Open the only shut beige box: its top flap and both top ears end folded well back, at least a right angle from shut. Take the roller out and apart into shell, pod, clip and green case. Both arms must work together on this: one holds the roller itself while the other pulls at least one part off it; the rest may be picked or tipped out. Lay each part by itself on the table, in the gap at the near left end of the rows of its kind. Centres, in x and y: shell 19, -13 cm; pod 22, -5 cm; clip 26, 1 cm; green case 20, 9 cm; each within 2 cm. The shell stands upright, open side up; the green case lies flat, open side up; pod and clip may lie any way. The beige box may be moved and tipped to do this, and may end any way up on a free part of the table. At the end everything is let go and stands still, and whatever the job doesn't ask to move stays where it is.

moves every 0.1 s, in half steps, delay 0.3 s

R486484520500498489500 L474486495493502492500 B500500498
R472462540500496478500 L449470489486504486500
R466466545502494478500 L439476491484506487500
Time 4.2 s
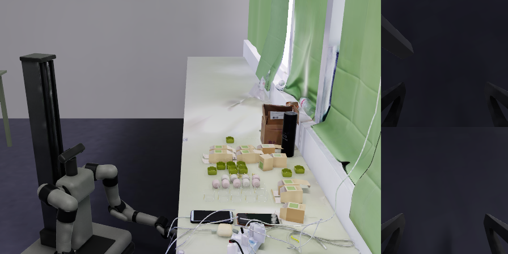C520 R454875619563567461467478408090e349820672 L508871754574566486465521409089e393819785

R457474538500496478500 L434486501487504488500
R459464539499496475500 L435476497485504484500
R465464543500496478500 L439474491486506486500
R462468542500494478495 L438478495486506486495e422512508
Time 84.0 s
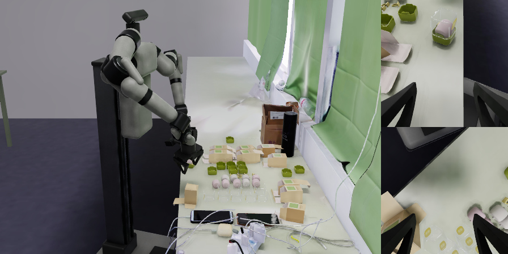C520 R500685638503595531566475571065e440578608 L498698727509545411400500490064e475605812

R490502545523528518500 L519476481510518497500
R486502549523528518500 L519476481510518497500
R486504547523528518500 L517478482510518499500
R483504545523528518500 L517478480510516499500
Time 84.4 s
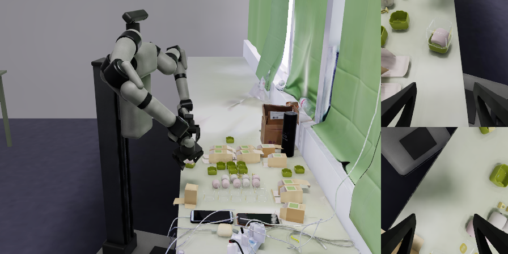C520 R499685646501589546581473552065e440581608 L500694723498551414400500502064e480600811

R481504550523528520500 L516480478510516499500
R483502552523528520500 L513484477510514497500
R485502549525528517500 L513488475510514497500
R483502550525528517500 L508492472510512497500
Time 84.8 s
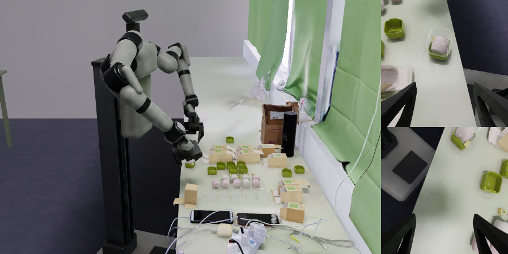C520 R499686653503582557591474532065e440583608 L502690720490556418401500512064e482597811

R483502550525528517500 L510494472509512495500
R485500549525528517500 L507496470507512496500
R486500547523530518500 L509498470507510496500e501522489
R486504549525530517500 L507498470509510495500e506520485
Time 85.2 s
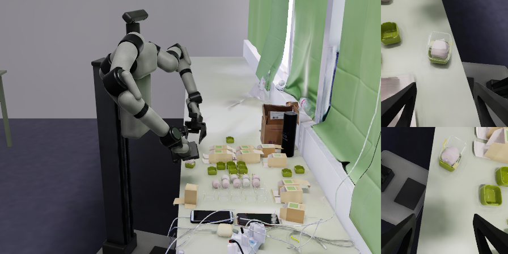C520 R497687663507572569598482509065e439587608 L503689716482562424402499522064e482598811

R489506550524528515500 L522494470510512491500
R495516548522524510500 L529490467507510489500
R499518549520518504500 L507496470505508496500
R501516542517514501500 L503498478504506499500
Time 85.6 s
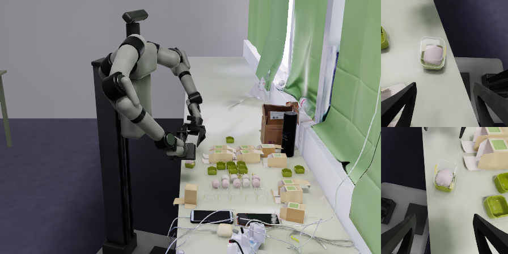C520 R496687673516559579599494484065e438592608 L503690711477568430405498530064e481604809

R507514527513512500500 L506496485e513498489
R509512520508508499500 L506496492e518488492
R507510521508506498500 L518496498502500493500
R506506517508506498500e493524504 L520492496502502493500
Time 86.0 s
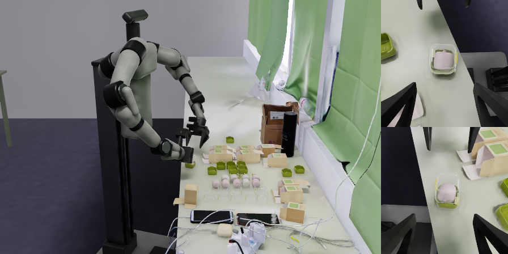C520 R495691681525550583596500472065e438600609 L504690706474570434406498534064e480609808

R504506513506506500500e493522504 L509496495
R499506515504504501500 L505496496
R499506515506504498500 L503498497e511490494
R503504516506504498500 Le515486493
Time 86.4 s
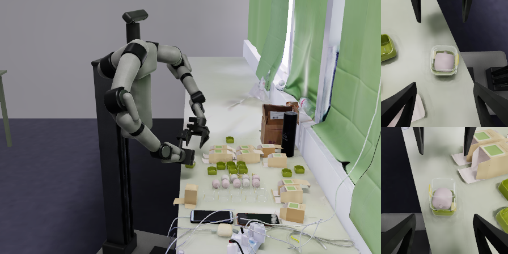C520 R498694684530546583594500467065e438605610 L505690706475571435406499535064e482608807

R502504508 L508498499
L508496498
L497498497
L495498497
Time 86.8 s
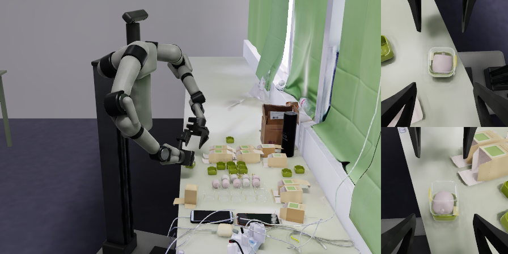C520 R498695687532544584593501464065e437608611 L505690705474572435407498536064e484607806

L497498499
hold
hold
hold
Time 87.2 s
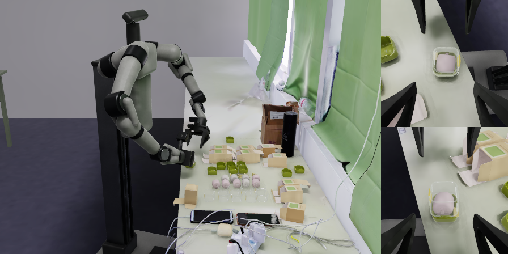C520 R498695687532544584593501464065e437609611 L505690705475572435407499536064e484607806

hold
hold
hold
R504508511 L494508487
